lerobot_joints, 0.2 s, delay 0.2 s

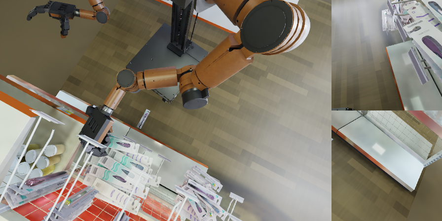R joints 93 -100 53 32 -82 -117 -9, 483 -551 720, 70 13 -71, -14 99 5, 150, tips -94 -46 167, -185 -207 115, -161 -231 111, -37 -91 43, -19 -109 35. L joints -126 -97 -68 55 -110 51 -51, 761 219 864, -4 38 -92, 80 56 20, 74, tips -95 70 153, -120 145 153, -96 166 152, -37 91 43, -18 109 36. Torso joints 611. Base. Head 24 29. Camera 591 438 1605, -14 -11 -98, -61 79 0
{"right_j1.pos": 92.7, "right_j2.pos": -99.8, "right_j3.pos": 53.2, "right_j4.pos": 31.8, "right_j5.pos": -81.7, "right_j6.pos": -117.1, "right_j7.pos": -9.1, "right_grip.pos": 100, "right_thumb_x.pos": -94.1, "right_thumb_y.pos": -45.7, "right_thumb_z.pos": 167.1, "right_index_x.pos": -184.5, "right_index_y.pos": -207.1, "right_index_z.pos": 114.5, "right_middle_x.pos": -160.9, "right_middle_y.pos": -231.3, "right_middle_z.pos": 111.0, "right_ring_x.pos": -37.2, "right_ring_y.pos": -90.5, "right_ring_z.pos": 43.4, "right_little_x.pos": -18.8, "right_little_y.pos": -108.9, "right_little_z.pos": 35.0, "left_j1.pos": -126.1, "left_j2.pos": -97.0, "left_j3.pos": -67.9, "left_j4.pos": 55.4, "left_j5.pos": -110.3, "left_j6.pos": 51.2, "left_j7.pos": -51.1, "left_grip.pos": 49, "left_thumb_x.pos": -94.5, "left_thumb_y.pos": 69.7, "left_thumb_z.pos": 152.7, "left_index_x.pos": -119.6, "left_index_y.pos": 145.2, "left_index_z.pos": 152.6, "left_middle_x.pos": -96.2, "left_middle_y.pos": 166.1, "left_middle_z.pos": 152.3, "left_ring_x.pos": -36.6, "left_ring_y.pos": 90.5, "left_ring_z.pos": 43.2, "left_little_x.pos": -18.3, "left_little_y.pos": 109.1, "left_little_z.pos": 35.5, "t1.pos": 610.6, "forward.pos": 0.0, "left.pos": 0.0, "turn_left.pos": 0.0, "pan.pos": 24.1, "tilt.pos": 28.5}

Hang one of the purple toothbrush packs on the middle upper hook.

{"right_j1.pos": 92.7, "right_j2.pos": -99.8, "right_j3.pos": 53.2, "right_j4.pos": 31.8, "right_j5.pos": -81.7, "right_j6.pos": -117.1, "right_j7.pos": -9.1, "right_grip.pos": 100, "right_thumb_x.pos": -94.0, "right_thumb_y.pos": -45.6, "right_thumb_z.pos": 167.1, "right_index_x.pos": -184.3, "right_index_y.pos": -207.0, "right_index_z.pos": 114.8, "right_middle_x.pos": -160.8, "right_middle_y.pos": -231.2, "right_middle_z.pos": 111.1, "right_ring_x.pos": -37.2, "right_ring_y.pos": -90.5, "right_ring_z.pos": 43.4, "right_little_x.pos": -19.1, "right_little_y.pos": -109.1, "right_little_z.pos": 34.4, "left_j1.pos": -129.3, "left_j2.pos": -96.3, "left_j3.pos": -65.3, "left_j4.pos": 49.9, "left_j5.pos": -112.7, "left_j6.pos": 52.2, "left_j7.pos": -54.2, "left_grip.pos": 49, "left_thumb_x.pos": -94.4, "left_thumb_y.pos": 69.9, "left_thumb_z.pos": 152.6, "left_index_x.pos": -119.6, "left_index_y.pos": 145.1, "left_index_z.pos": 152.6, "left_middle_x.pos": -96.3, "left_middle_y.pos": 166.2, "left_middle_z.pos": 152.2, "left_ring_x.pos": -36.7, "left_ring_y.pos": 90.6, "left_ring_z.pos": 43.0, "left_little_x.pos": -18.4, "left_little_y.pos": 109.2, "left_little_z.pos": 35.4, "t1.pos": 610.6, "forward.pos": -0.2, "left.pos": 0.0, "turn_left.pos": 0.0, "pan.pos": 24.0, "tilt.pos": 28.5}
